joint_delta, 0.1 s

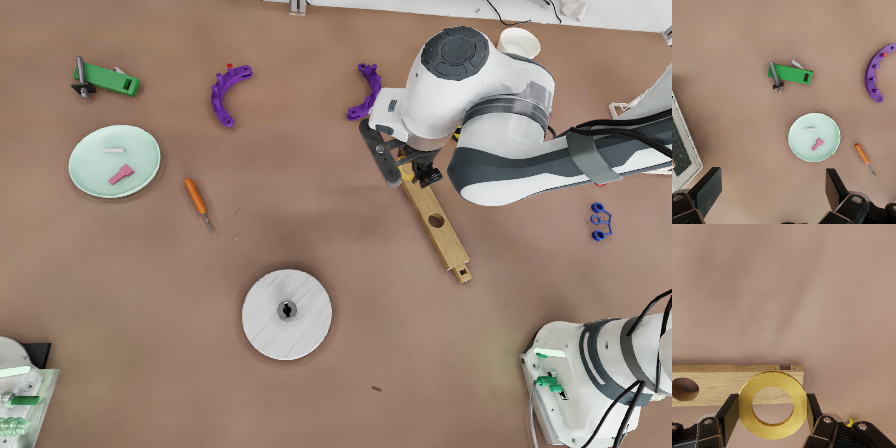R joints 10 8 33 -139 -34 144 -43, 382 -227 103, 20 -16 -97, 90 41 12, 61. L joints -2 8 -4 -78 1 83 0, 575 491 475, -7 1 -100, -8 -100 0, 88. Camera -3 7 706, 38 -11 -92, -4 -99 10

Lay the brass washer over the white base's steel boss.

R557505540533609417705460
